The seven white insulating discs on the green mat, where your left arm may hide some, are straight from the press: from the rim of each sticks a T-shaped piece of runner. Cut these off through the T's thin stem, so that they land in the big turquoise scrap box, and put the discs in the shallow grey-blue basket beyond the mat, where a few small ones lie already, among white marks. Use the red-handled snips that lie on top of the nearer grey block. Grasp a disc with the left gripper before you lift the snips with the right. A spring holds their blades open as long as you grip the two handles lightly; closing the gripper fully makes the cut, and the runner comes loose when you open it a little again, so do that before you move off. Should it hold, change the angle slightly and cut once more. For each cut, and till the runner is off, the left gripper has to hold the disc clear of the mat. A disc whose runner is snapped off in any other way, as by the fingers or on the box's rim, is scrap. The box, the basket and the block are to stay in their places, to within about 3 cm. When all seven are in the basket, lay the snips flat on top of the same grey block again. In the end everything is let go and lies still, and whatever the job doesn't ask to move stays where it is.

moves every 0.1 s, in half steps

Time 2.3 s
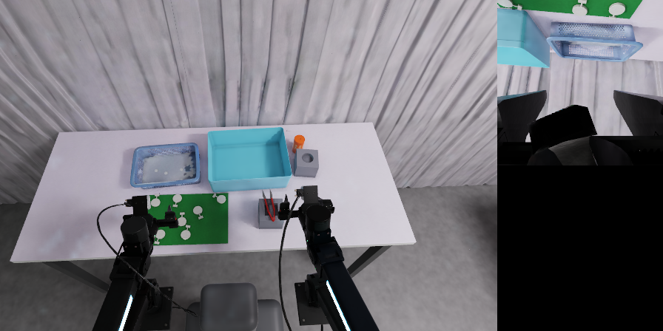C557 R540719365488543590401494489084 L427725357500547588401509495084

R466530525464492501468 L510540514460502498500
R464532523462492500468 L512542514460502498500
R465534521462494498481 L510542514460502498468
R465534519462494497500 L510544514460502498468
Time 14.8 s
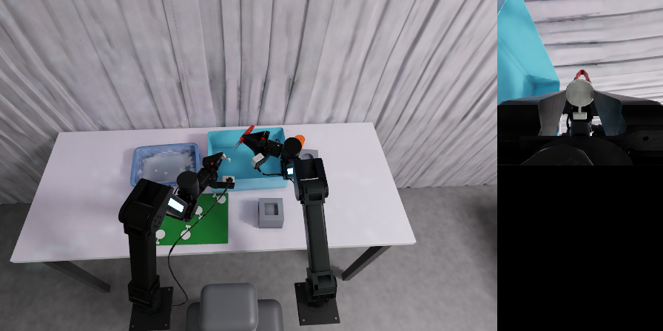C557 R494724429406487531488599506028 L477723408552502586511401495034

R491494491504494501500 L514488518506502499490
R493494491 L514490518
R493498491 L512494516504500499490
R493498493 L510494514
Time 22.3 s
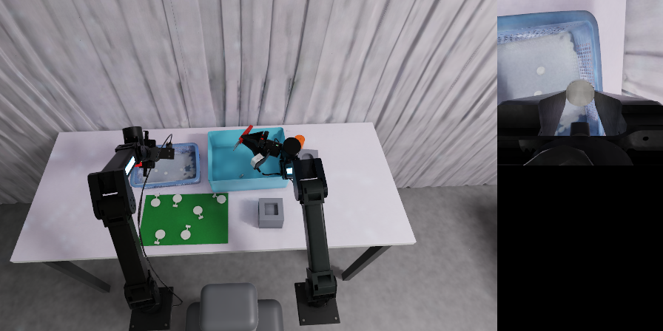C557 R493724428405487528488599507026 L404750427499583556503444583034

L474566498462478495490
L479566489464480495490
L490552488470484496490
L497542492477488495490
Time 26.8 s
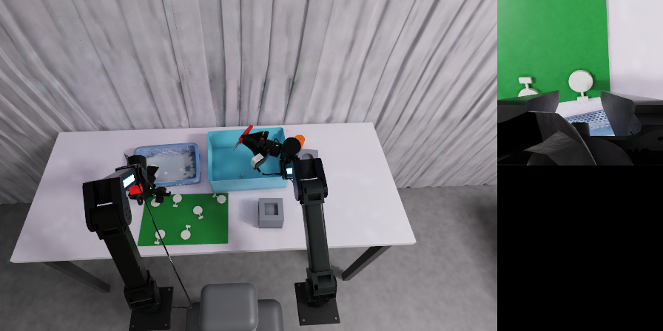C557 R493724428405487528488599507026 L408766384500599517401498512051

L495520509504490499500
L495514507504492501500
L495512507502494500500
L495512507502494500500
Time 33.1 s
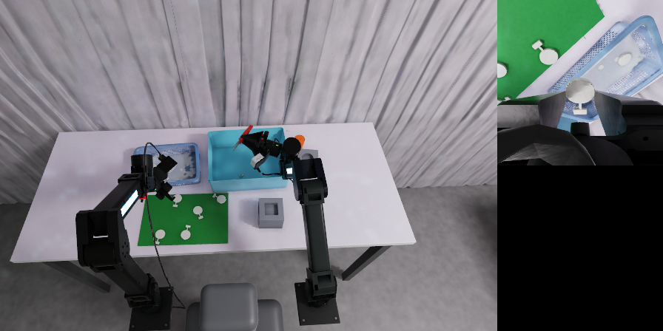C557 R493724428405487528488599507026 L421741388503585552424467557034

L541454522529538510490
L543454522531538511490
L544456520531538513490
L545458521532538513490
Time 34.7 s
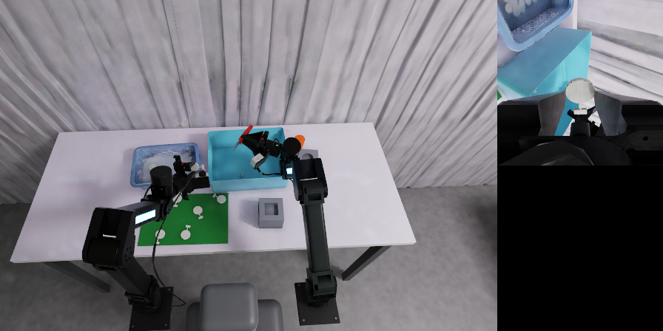C557 R493724428405487528488599507026 L454728399541537583495410543034

L559470515541530508490
L559468513541530508490
L557470512541528508490
L560470515544528506490
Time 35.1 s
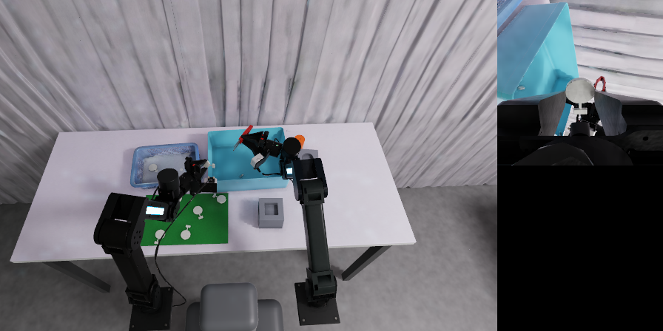C557 R493724428405487528488599507026 L464727402554522582507403521034

L562468519544526506490
L559468525540522504490
L553472526532518503490
L543478524524514501490
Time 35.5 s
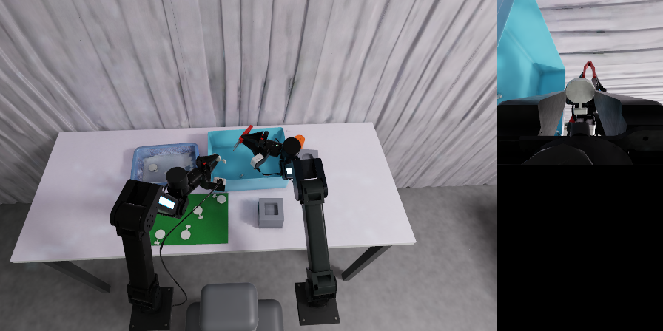C557 R493724428405487528488599507026 L474725407563507577512401500034

L532482517516510500490
L522484513510506499490
L518486515506504499490
L516488514
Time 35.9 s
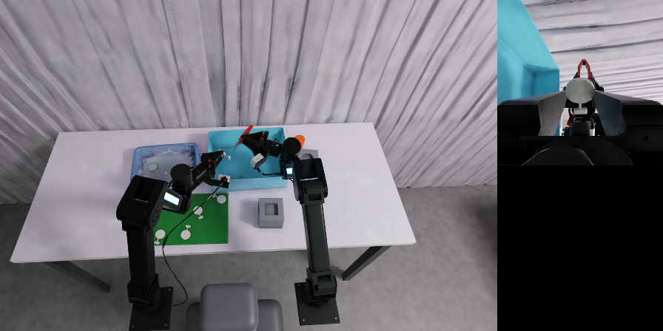C557 R493724428405487528488599507026 L477724410565503576512401493034

L514492512
L514492512
L512494512502502498490
L512494512
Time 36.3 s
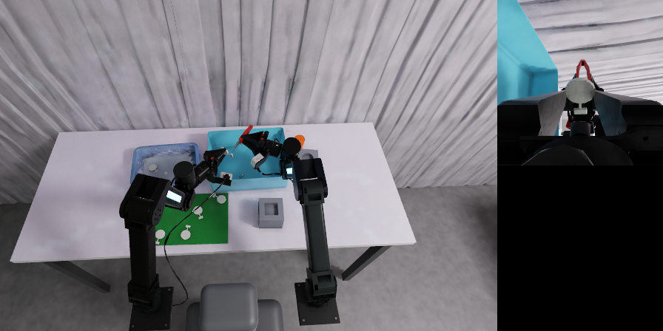C557 R493724428405487528488599507026 L479724413566502575512401493034

L509492509
L507488505
L504492501
L504494501
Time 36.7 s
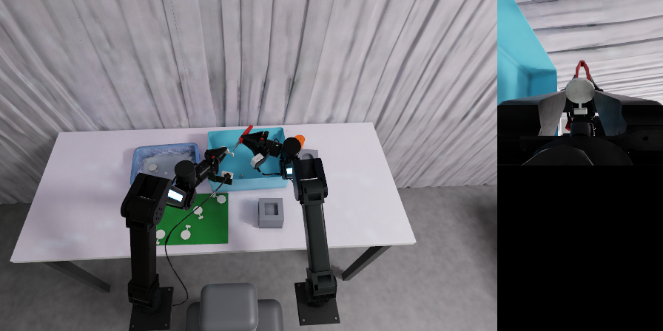C557 R493724428405487528488599507026 L480724414566502575512401492034

L502494500
L502494500
L502494500
L502496500
L502496498
L502496498
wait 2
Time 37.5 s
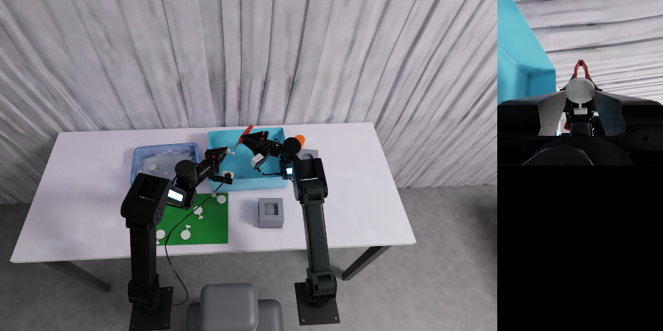C557 R493724428405487528488599507026 L481723414566501575511401492034

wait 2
L509500507
L516498514
L514502514
L510508514
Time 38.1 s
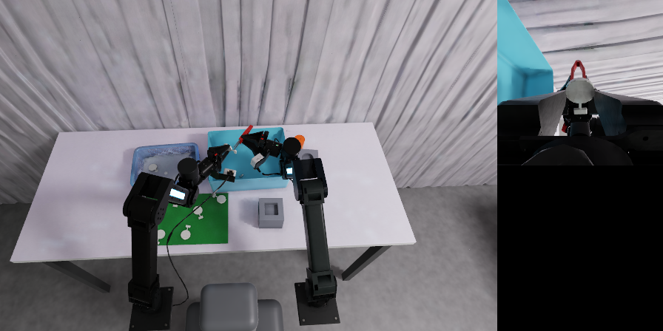C557 R493724428405487528488599507026 L483722416566501575511401491034

L508508513
L506506515
L506506513
L506506513
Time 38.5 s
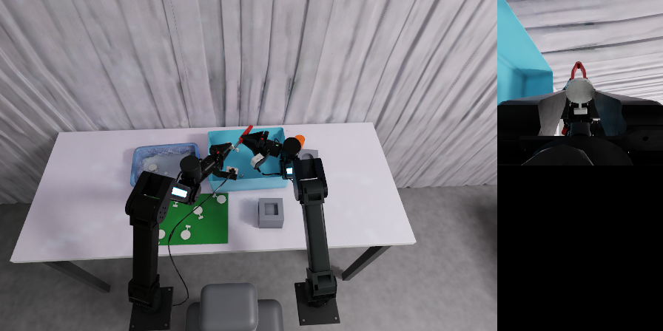C557 R493724428405487528488599507026 L484722418566501575511401491034

L506506513
L506506513
L505506507
L501506504
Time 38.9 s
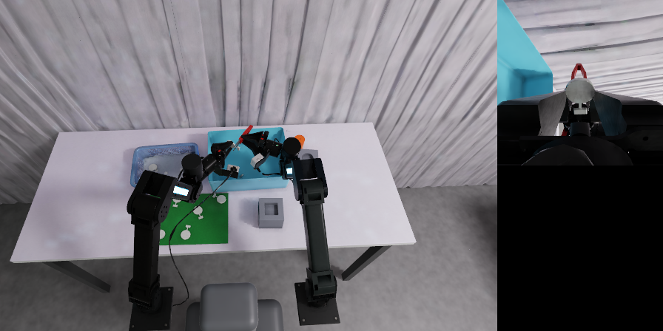C557 R493724428405487528488599507026 L485722420566501575511401491034

R500500500500500500474 L500506502
R500500500500500500474 L500506502
R500502500500500500483 L500506502
R500502500500500500484 L500504502
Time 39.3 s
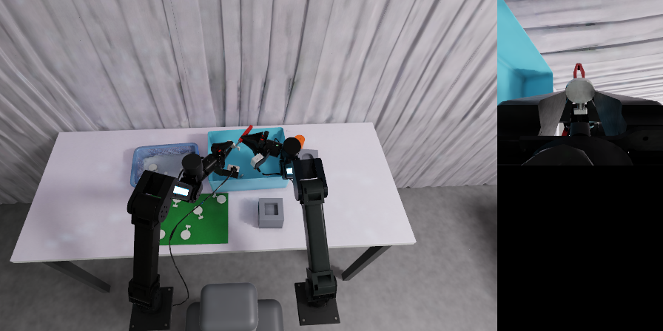C557 R493724428405487528488599507017 L486722420566501575511401491034

R500500500500500500484 L500504502
R500500498500500500514 L500504500
L498504500
R500500498502498500496
R500498500502498500487
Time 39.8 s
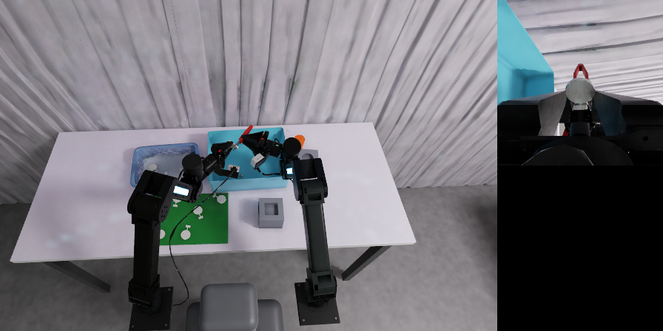C557 R493723428405486528488599508023 L486723420566501575511401492034

R500500500500500500491
R500504500
R500504500
hold
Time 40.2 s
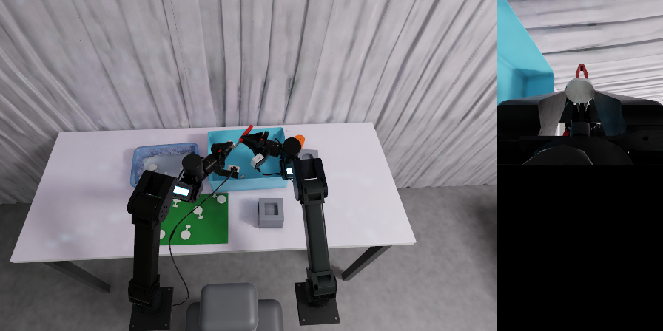C557 R493724427405486528488599507019 L485723420566502575511401492034

hold
hold
hold
hold
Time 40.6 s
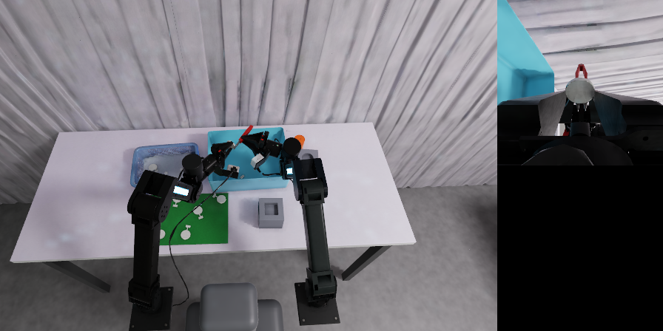C557 R493724427405487528488599507019 L485723420566502575511401492034

hold
R500500500500500500506 L490500484
R500500500500500500506 L481500467
L459498464497498504490
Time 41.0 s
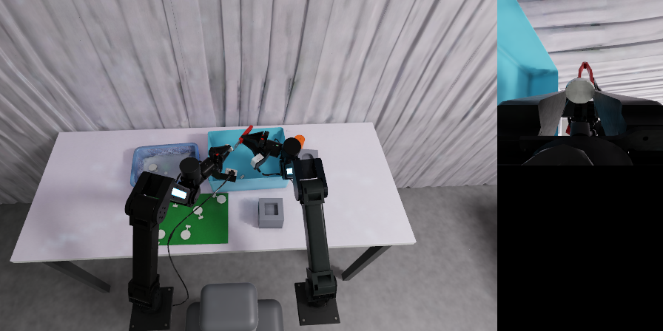C557 R493724427405487528488599507026 L482725416565504576512401494034

L442496467493494507490
L454498481493494507490
L456510500488492510490
L446520510480488513490
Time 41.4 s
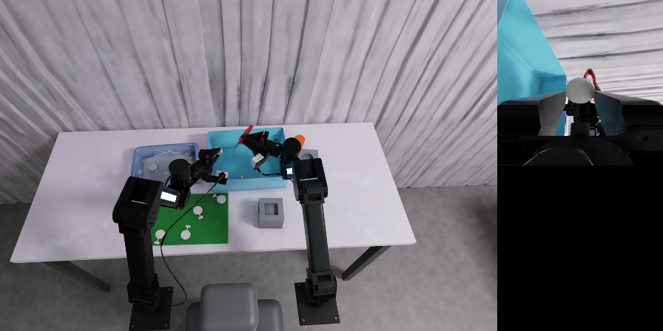C557 R493724427405487528488599507026 L472725413561512579517401502034

L444518512480488511490
L441518514480486511490
L437520515478484513490
L443518514480486511490
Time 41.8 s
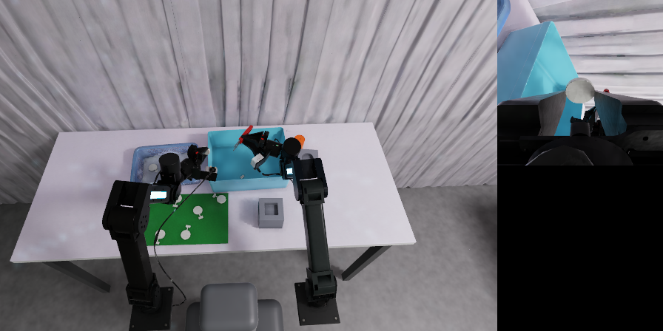C557 R493724427405487528488599507026 L460728416551527582523404517034

L441518514478486511490
L437522515476484513490
L443516514480486511490
L442518512478486509490
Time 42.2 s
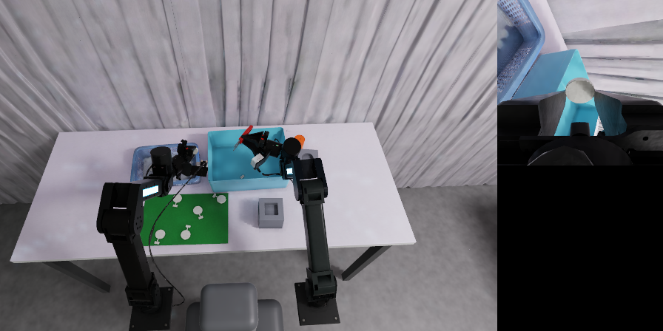C557 R493724427405487528488599507026 L449732419541541582526409533034

L437520513477486509490
L444516512479486507490
L444522510477486509490
L440526511473484508490
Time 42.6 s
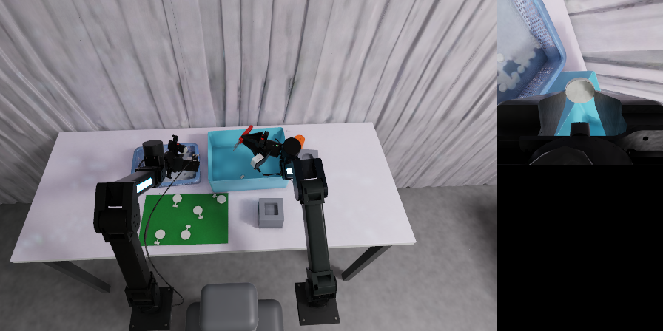C557 R493724427405487528488599507026 L437735422530554579526416548034

L448522509477486507490
L449526507475484506490
L444532510471482506490
L457526506479486503490
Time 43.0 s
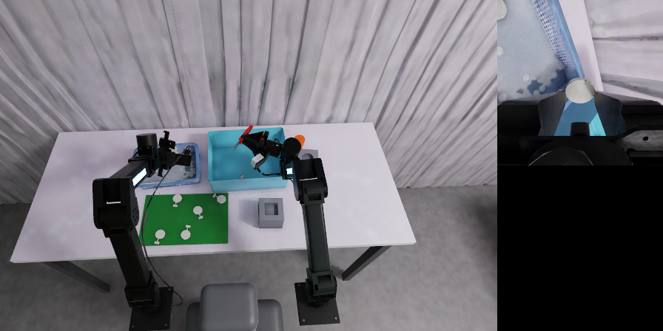C557 R493724427405487528488599507026 L426739425519567572523426563034

L459532502475486502490
L456536508471482502490
L450546509465478503490
L451554505463476503490
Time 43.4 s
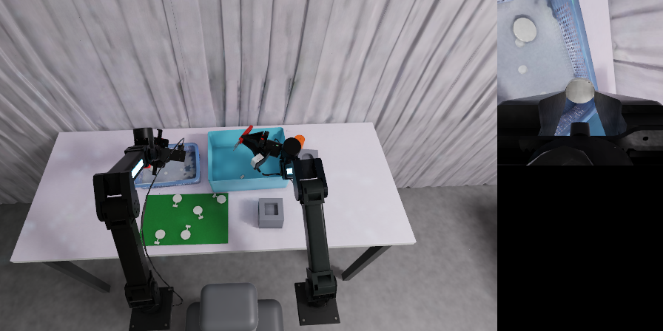C557 R493724427405487528488599507026 L417746427509579561516438577034

L462562498462476500490
L468562497462476498490
L479562495464476499490
L487558494470478498490
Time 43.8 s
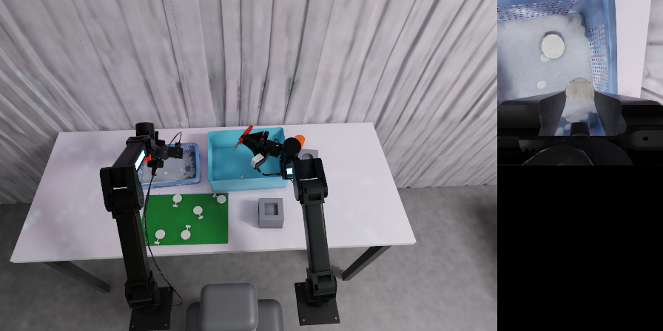C557 R493724427405487528488599507026 L411757429500590543503457590034

L495548493474484498490
L501538494480488497490
L503532492484490498490
L505528495486492496490
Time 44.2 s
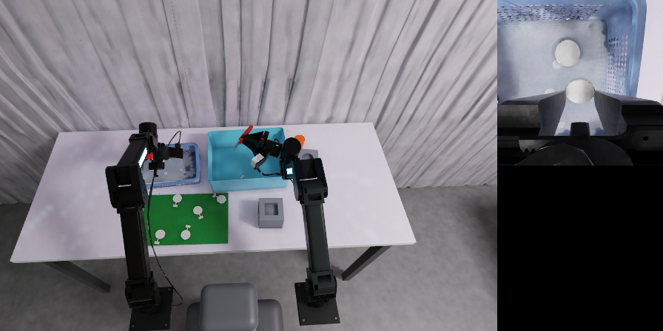C557 R493724427405487528488599507026 L409764428497594533494467594034

L507522495488496496490
L507518495490496499490
L507518495490496499490
L507518497492496499490
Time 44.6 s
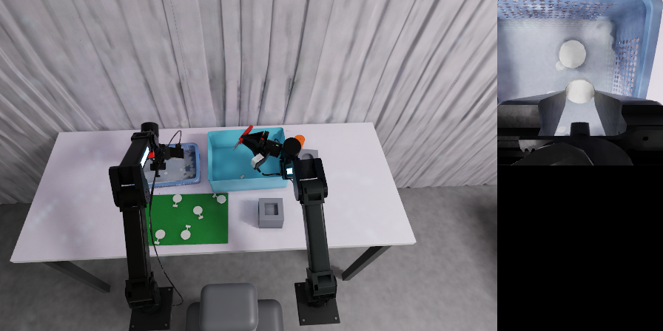C557 R493724427405487528488599507026 L409767428497596528490472595034

L507520495490496497490
L505512497494498497518
L507506495496500499518
L507504497498502500515
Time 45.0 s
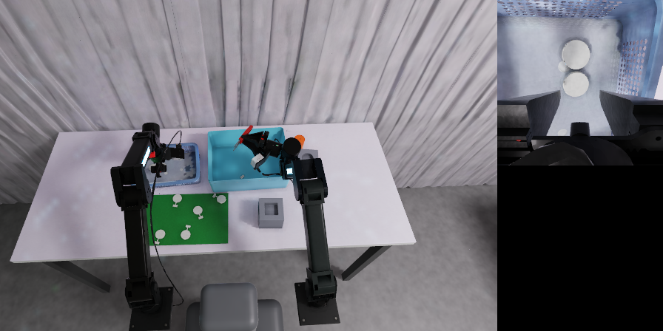C557 R493724427405487528488599507026 L409769428497597526488474596050

L505504497
L507502497
L506502499
L504502499
L504502499
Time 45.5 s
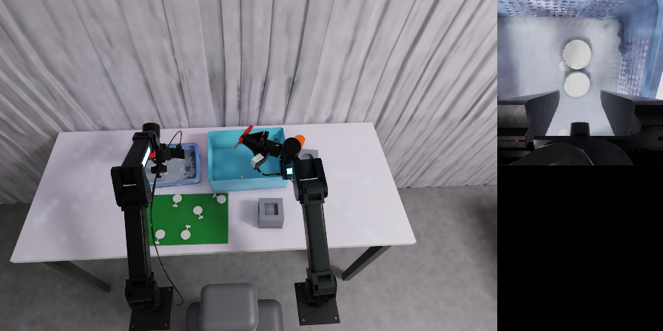C557 R493724427405487528488599507026 L409769428496597525488475596051

L504502499
hold
hold
hold
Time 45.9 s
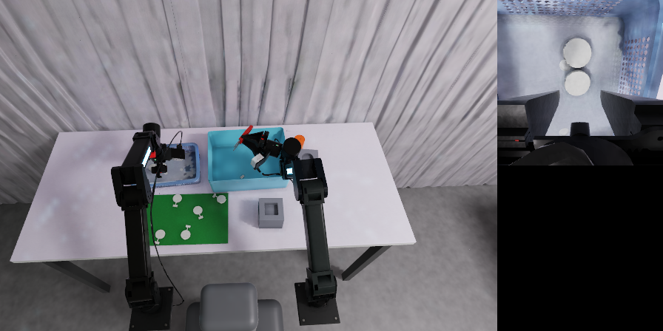C557 R493724427405487528488599507026 L410769428497597525489475596051

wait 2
L500474498497490495500
L501450496495478493500
L503434478495466491500
L504436460492460489500
